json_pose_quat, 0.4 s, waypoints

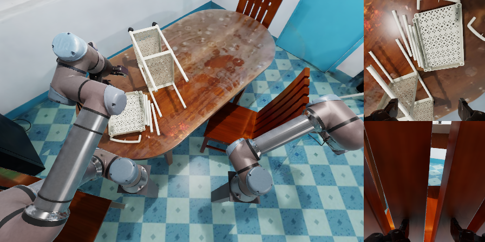R 485 -635 -132, 30 81 -50, 94 -34 0, 64. L 375 371 429, 49 -1 -87, -3 100 -2, 88. Camera -146 44 1021, 46 2 -89, 7 -100 2
{"right": {"position": [0.485, -0.635, -0.132], "rotation": [0.286, -0.708, -0.499, -0.410], "gripper": 0.064}, "left": {"position": [0.375, 0.371, 0.429], "rotation": [0.252, -0.019, 0.967, -0.008], "gripper": 0.088}}

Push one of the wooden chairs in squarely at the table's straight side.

{"right": {"position": [0.482, -0.612, -0.129], "rotation": [0.286, -0.707, -0.499, -0.411], "gripper": 0.063}}
